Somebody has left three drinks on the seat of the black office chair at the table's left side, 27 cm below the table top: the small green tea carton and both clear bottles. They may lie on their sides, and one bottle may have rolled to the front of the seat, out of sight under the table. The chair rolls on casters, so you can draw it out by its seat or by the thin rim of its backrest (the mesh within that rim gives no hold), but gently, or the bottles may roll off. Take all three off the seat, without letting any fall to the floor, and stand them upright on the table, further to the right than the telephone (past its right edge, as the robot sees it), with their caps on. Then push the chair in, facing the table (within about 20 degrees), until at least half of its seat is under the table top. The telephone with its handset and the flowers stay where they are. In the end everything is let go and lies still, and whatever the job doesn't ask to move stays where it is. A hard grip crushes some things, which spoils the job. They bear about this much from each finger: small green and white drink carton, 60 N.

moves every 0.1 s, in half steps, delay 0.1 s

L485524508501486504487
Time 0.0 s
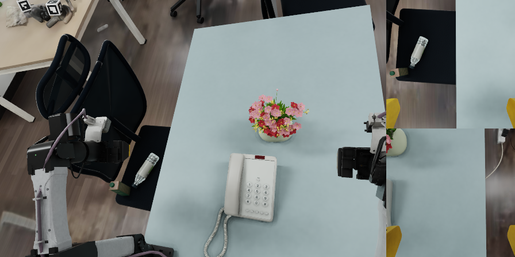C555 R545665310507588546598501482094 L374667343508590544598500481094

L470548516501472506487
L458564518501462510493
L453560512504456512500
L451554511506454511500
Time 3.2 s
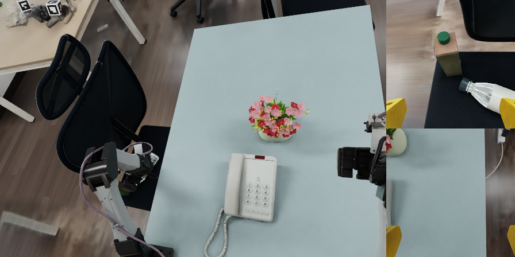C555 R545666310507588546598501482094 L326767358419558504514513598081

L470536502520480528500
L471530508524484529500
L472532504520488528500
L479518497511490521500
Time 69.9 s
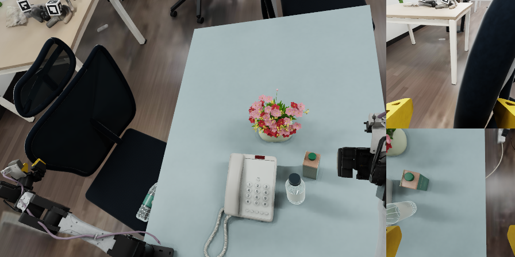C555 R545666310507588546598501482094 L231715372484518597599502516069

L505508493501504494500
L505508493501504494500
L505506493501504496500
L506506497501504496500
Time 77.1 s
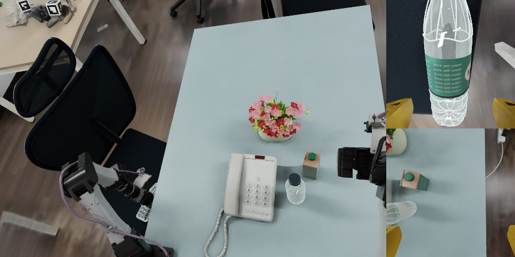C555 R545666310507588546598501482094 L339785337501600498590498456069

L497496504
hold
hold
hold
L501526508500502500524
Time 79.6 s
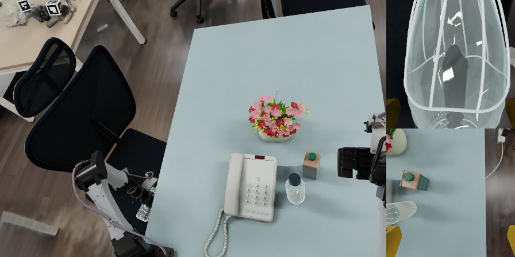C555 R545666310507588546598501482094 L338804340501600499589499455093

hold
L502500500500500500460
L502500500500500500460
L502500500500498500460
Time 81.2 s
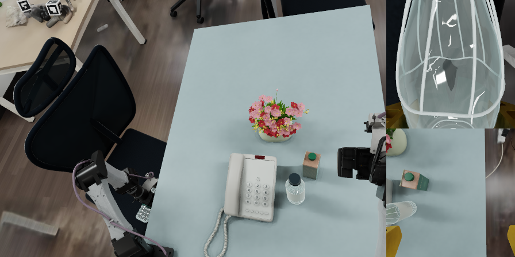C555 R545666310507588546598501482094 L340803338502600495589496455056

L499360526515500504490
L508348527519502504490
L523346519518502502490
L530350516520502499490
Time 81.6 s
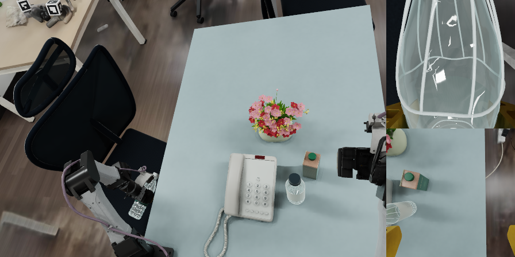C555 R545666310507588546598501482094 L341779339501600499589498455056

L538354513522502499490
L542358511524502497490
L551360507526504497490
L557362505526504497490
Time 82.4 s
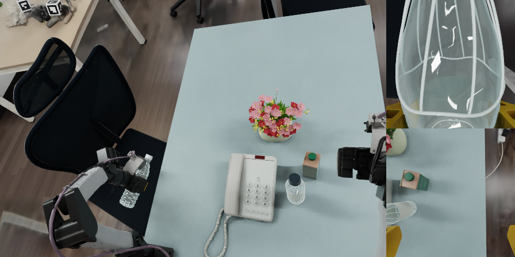C555 R545666310507588546598501482094 L359735341504598521586507449056

L567434487519500491490
L533468490511496494490
L509498489502494498490
L504502487
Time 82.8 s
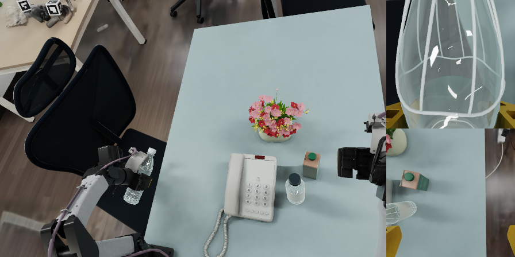C555 R545666310507588546598501482094 L367727340507595529585509449056

L503500490
L501498490
L501496494
L500496498
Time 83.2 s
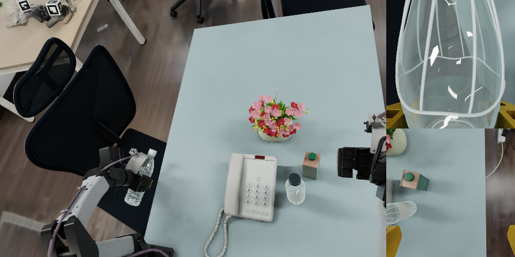C555 R545666310507588546598501482094 L368727339508595529586509450056

hold
hold
hold
hold
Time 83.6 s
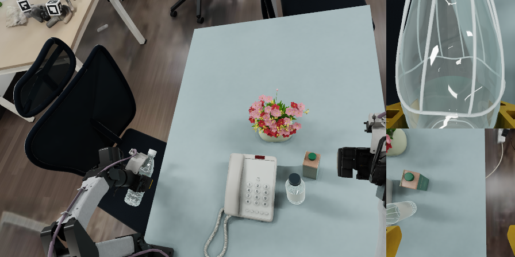C555 R545666310507588546598501482094 L368727339508595529586509450056

hold
L539472491508504497490
L579444484515508492490
L593436484521508489490
L581444487520502487490
L571462485512498486490
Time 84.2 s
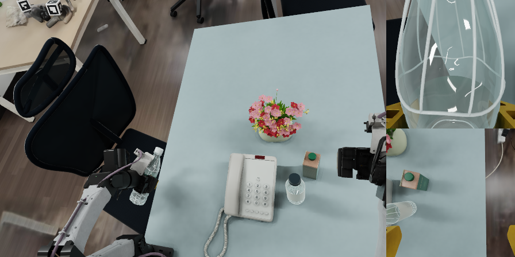C555 R545666310507588546598501482094 L380718337513592538582512444056

L568468481510498487490
L568468483510498487490
L568468481510498487490
L566468483512498486490
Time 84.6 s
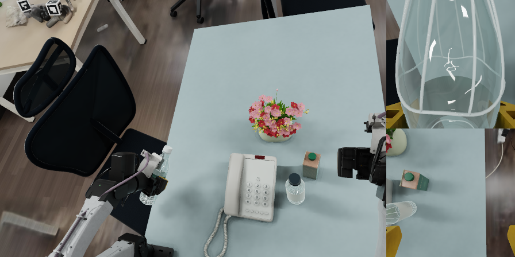C555 R545666310507588546598501482094 L395711333522587545579510440056

L566466483512498486490
L567464485514498484490
L567464489514496484490
L567462489514496482490
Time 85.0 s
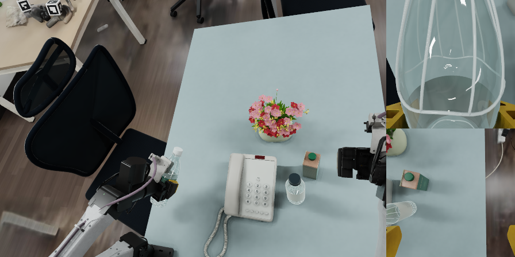C555 R545666310507588546598501482094 L406707328531582548577509437056

L567462489514496482490
L567458489516498482490
L567454489516498482490
L569452489517498480490
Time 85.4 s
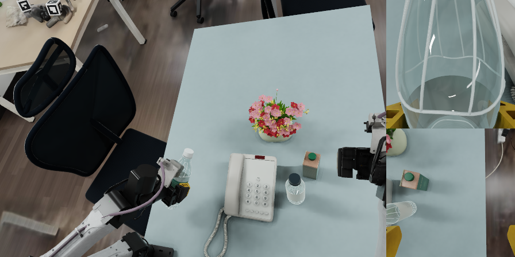C555 R545666310507588546598501482094 L420702323541575552574506433056

L569450491517496480490
L569450491517496480490
L571452491515496480490
L571450491515496480490
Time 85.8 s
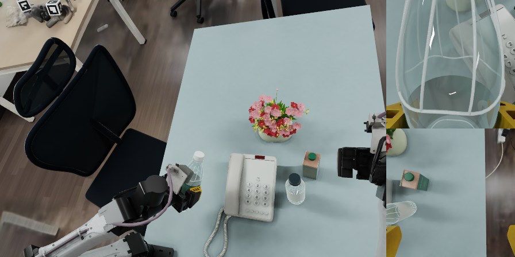C555 R545666310507588546598501482094 L432697318551565556571504430056

L573450488515496480490
L577446488517496478490
L577444488517496478490
L577448486517494480490
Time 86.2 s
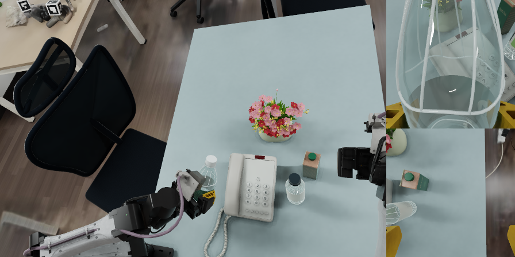C555 R545666310507588546598501482094 L445693313560556557568503427056

L579452484519494479490
L579454484517494478490
L576462482517494480490
L578466480517494480490
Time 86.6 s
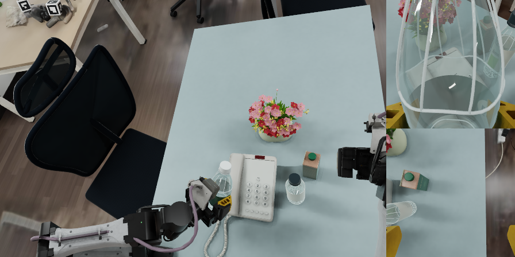C555 R545666310507588546598501482094 L456690308566546560567502425056

L578470478517494480490
L577478476518492482490
L577484474518492482490
L575488472516492484490
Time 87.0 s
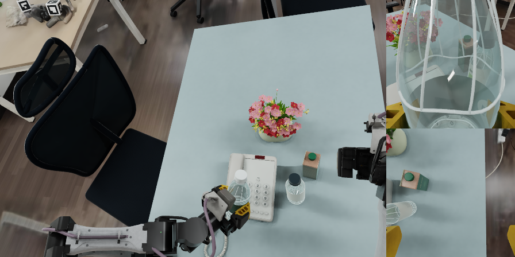C555 R545666310507588546598501482094 L471689301572532562566499424056

L573494472516492486490
L573496472518492485490
L573504470519492487490
L570512468519492489490
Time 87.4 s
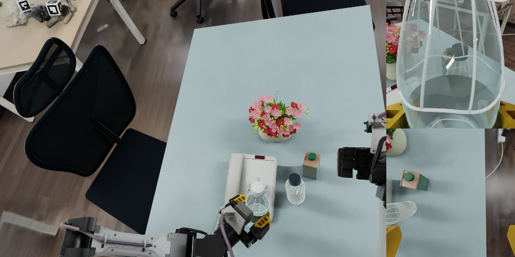C555 R545666310507588546598501482094 L483691294574520564566497425056

L568520469519492489490
L568524469519492489490
L565534469517492494490
L563542470517492494490
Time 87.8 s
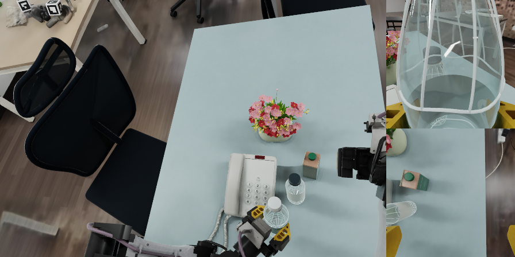C555 R545666310507588546598501482094 L492695288575510565566496425056

L553552473515494494490
L545560478516494498490
L531550488512494502490
L522544495508494503490
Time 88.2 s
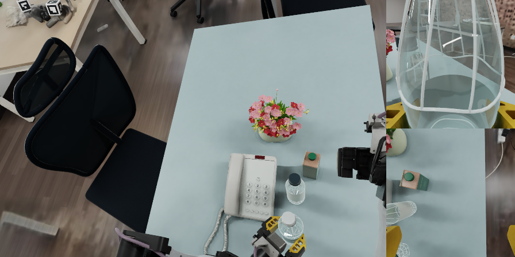C555 R545666310507588546598501482094 L499704283575502567567497425056

L516534500506496501490
L514536500
L512538500
L512530500
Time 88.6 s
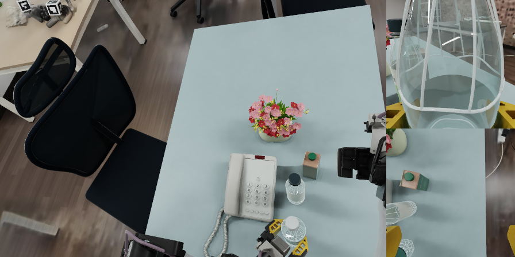C555 R545666310507588546598501482094 L500710283574501567567499426056

L512526500
L512522500
L512524500
L512524500
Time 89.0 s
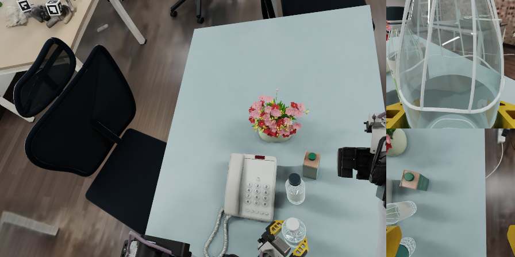C555 R545666310507588546598501482094 L500713283574501567567500426056

L512524500
L512518500
L512512500
L512506500
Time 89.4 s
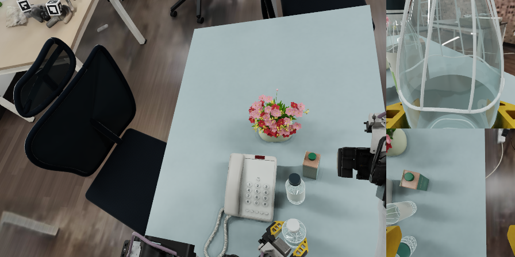C555 R545666310507588546598501482094 L500716283574502567567500426056

L512506500
L506508501
L502506502
hold
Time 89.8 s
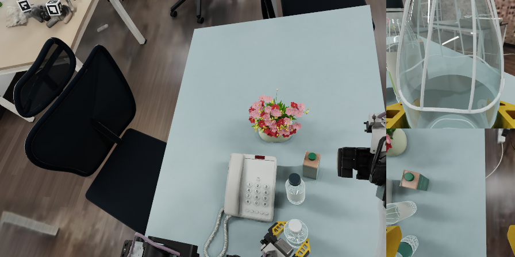C555 R545666310507588546598501482094 L501716283574501568568501426056

hold
hold
hold
L500500500500500500530
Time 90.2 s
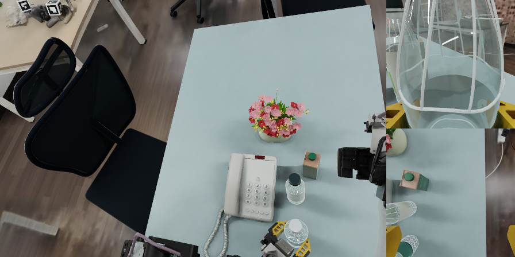C555 R545666310507588546598501482094 L502716283573501568568501427056

L500500500500500498530
L500500500500500498524
hold
hold
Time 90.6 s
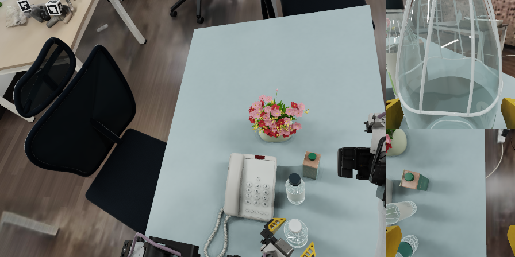C555 R545666310507588546598501482094 L502716283573500568568500427084

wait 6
L481488480
L461476461
L445468449
L427452463498498500500
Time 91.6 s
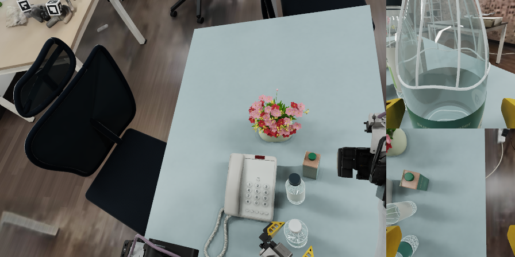C555 R545666310507588546598501482094 L499718279574501567567502426084

L415438485494496499500
L411440500492494499500
L412454520490494497500
L412468536490494497500
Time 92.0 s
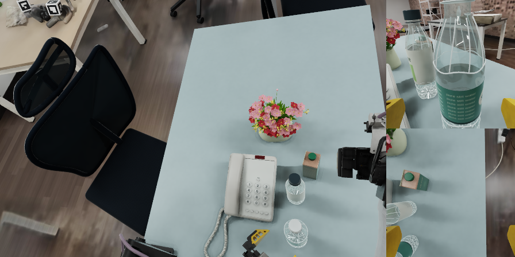C555 R545666310507588546598501482094 L486710275574504568567504426084

L413476546490494499500
L418480553488494500500
L421480561488494500500
L426484564486494498500
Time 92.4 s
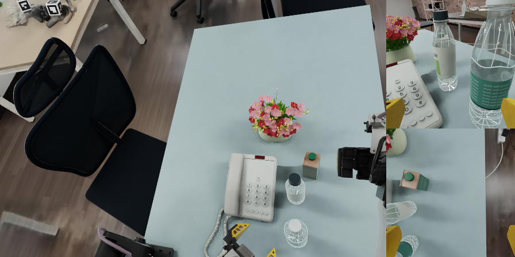C555 R545666310507588546598501482094 L473708282571509570570505429084

L428488562486496498500
L429494560486498498500
L431496560488498498500
L431500558488498500500
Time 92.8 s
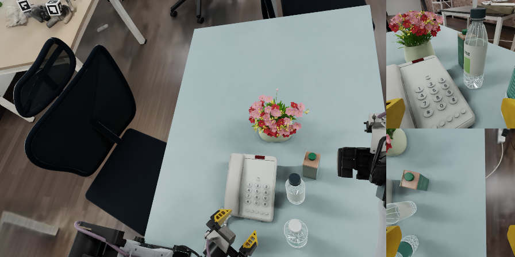C555 R545666310507588546598501482094 L462706293567513573573503432084

L431502558488498502500
L431504556488498502500
L432504553488496500500
L430508554490496499500
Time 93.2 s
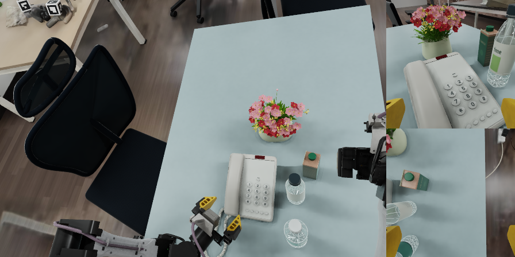C555 R545666310507588546598501482094 L453706302564517575576503435084

L430510554490496499500
L430514552490496501500
L430514548490496503500
L431516545490496503500
